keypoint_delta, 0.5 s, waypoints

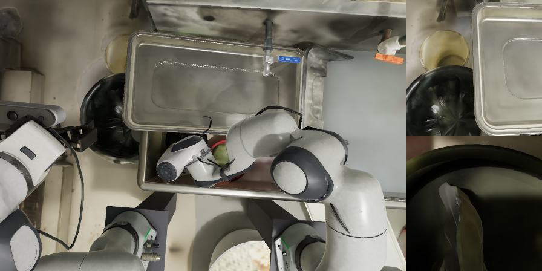R -73 1135 36, 11 95 30, -96 18 -20, 33. L -292 559 61, 2 88 47, 100 2 -10, 88. Camera 1222, 0 100 5, 100 0 0

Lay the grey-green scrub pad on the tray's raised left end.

R511434487472509480535497493
